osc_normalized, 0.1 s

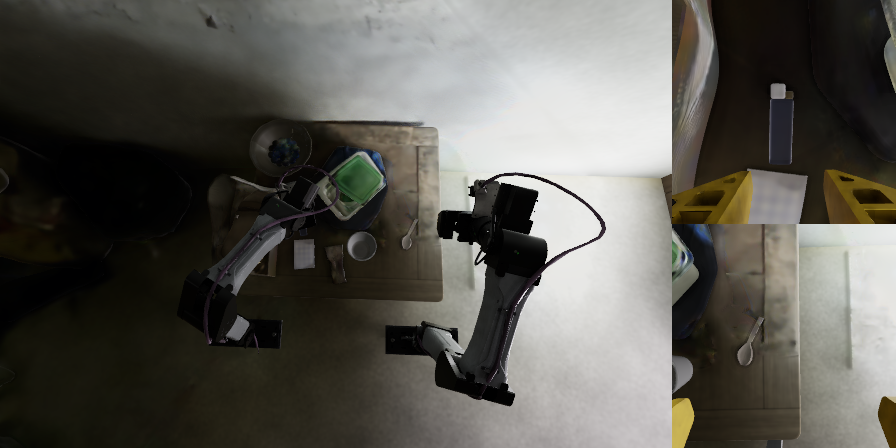R 280 -304 303, 46 0 -89, -1 -100 0, 94. L 331 112 104, 28 2 -96, 27 -96 6, 37. Camera 59 -27 1050, 26 3 -96, 4 -100 -2

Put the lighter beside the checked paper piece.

[0.000, 0.000, 0.000, 0.000, 0.000, 0.000, -1.00, -0.030, 0.013, 0.079, 0.012, 0.030, -0.001, 0.19]
